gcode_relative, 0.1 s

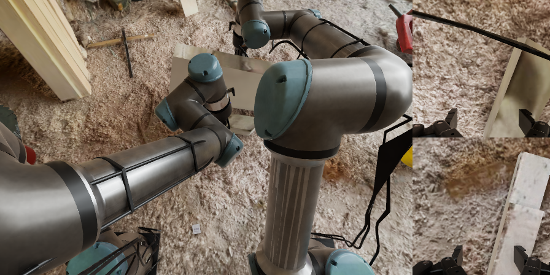R 737 -79 48, 0 1 -100, -99 -12 0, 71. L 425 -27 73, -4 -25 -97, 99 12 -7, 83. Camera 95 31 764, 39 2 -92, 3 -100 -1

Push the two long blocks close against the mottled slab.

T1 G91 G1 X0.3 Y-0.3 Z-0.2 A0.0 B0.0 C8.2 S70.8
T2 G91 G1 X0.0 Y0.0 Z0.0 A0.5 B2.1 C8.0 S42.6
